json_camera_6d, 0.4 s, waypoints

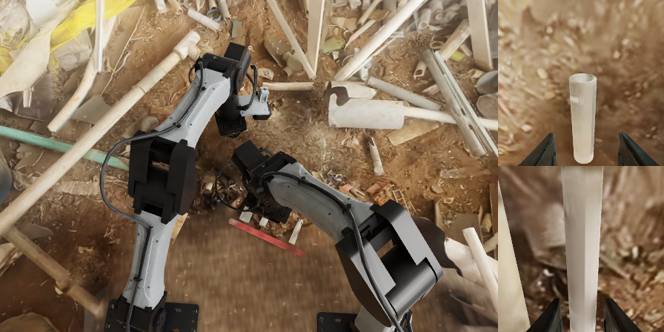R 46 110 803, 1 39 92, 91 39 -17, 29. L -44 -103 866, 6 33 94, 25 91 -33, 44. Camera 801, -1 -38 -93
{"right": {"position": [0.046, 0.110, 0.803], "rotation": [0.423, -0.835, 0.351, 0.906, 0.386, -0.173], "gripper": 0.029}, "left": {"position": [-0.044, -0.103, 0.866], "rotation": [0.968, -0.251, 0.028, 0.246, 0.911, -0.330], "gripper": 0.044}}

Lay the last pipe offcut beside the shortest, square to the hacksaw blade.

{"right": {"position": [0.048, 0.099, 0.779], "rotation": [0.423, -0.837, 0.347, 0.906, 0.389, -0.167], "gripper": 0.030}, "left": {"position": [-0.041, -0.098, 0.886], "rotation": [0.967, -0.253, 0.012, 0.244, 0.917, -0.315], "gripper": 0.043}}
